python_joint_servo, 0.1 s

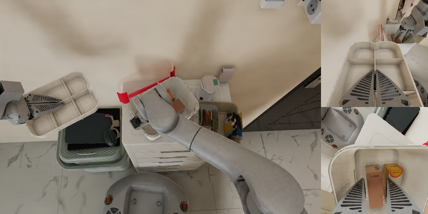R joints 5 -18 -96 -76 -19 -26 72, 483 -37 74, 25 -8 -96, 77 61 15, 59. L joints 52 72 14 -93 -35 33 -59, 446 315 201, 42 -57 -71, -81 -59 0, 3. Base. Camera 165 -34 931, 38 0 -92, 8 -100 3
right.servo_j([0.084, -0.306, -1.672, -1.328, -0.340, -0.456, 1.259])
right.gripper.move(0.059)
left.servo_j([0.913, 1.255, 0.253, -1.624, -0.612, 0.573, -1.038])
left.gripper.move(0.003)
base.move(0.000, 0.000, 0.000)

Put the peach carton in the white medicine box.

right.servo_j([0.132, -0.407, -1.698, -1.536, -0.303, -0.571, 1.212])
right.gripper.move(0.058)
left.gripper.move(0.000)
